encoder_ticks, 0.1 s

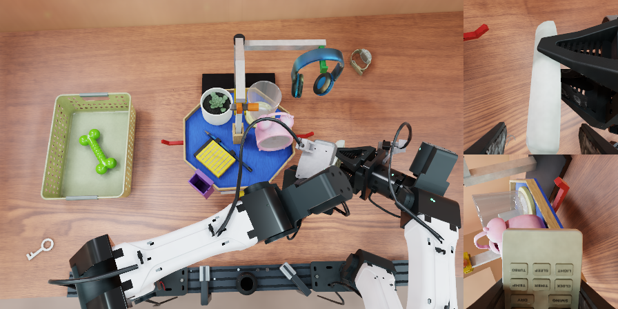R joints -22 56 36 -37 -58 51, 249 -199 192, 59 67 -45, -47 -17 -87, 43. L joints -69 93 79 -32 -14 -47, 199 -152 226, 47 -54 -70, -39 -84 38, 50. Camera 33 31 895, 32 0 -95, -2 -100 -1
1803,2688,2460,1622,1390,2630,43,1258,3101,2942,1679,1887,1517,50

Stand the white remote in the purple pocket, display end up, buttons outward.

1803,2688,2460,1622,1390,2630,0,1262,3119,2944,1691,1891,1535,50
